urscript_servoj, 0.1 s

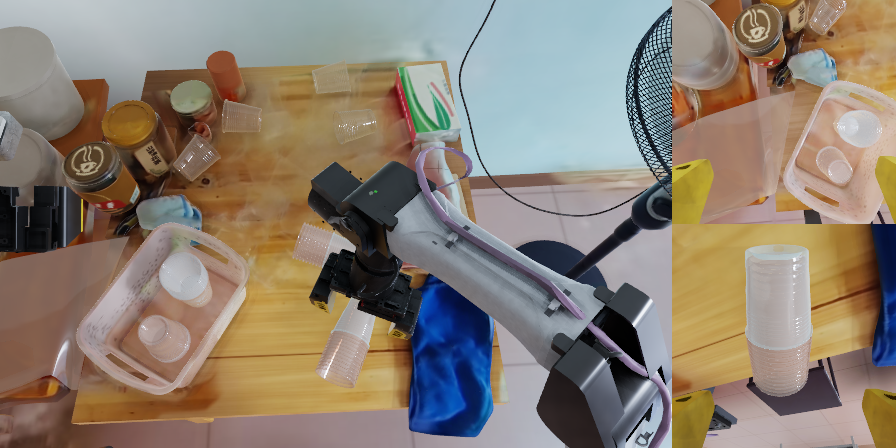R joints 45 118 102 -81 -16 63, 227 -17 116, -28 11 -95, -33 -95 -2, 83. L joints 13 78 98 -82 5 12, 281 358 307, 47 1 -89, -1 -100 -1, 94. Camera 45 10 795, 43 1 -90, 3 -100 0
servoj([0.7813, 2.0643, 1.7852, -1.4191, -0.2822, 1.0971]) # right
rq_move(31) # right
servoj([0.2213, 1.3589, 1.7019, -1.4378, 0.0923, 0.2111]) # left
rq_move(0) # left

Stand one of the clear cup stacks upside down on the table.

servoj([0.7932, 2.0974, 1.8071, -1.4298, -0.3051, 1.1313]) # right
rq_move(34) # right
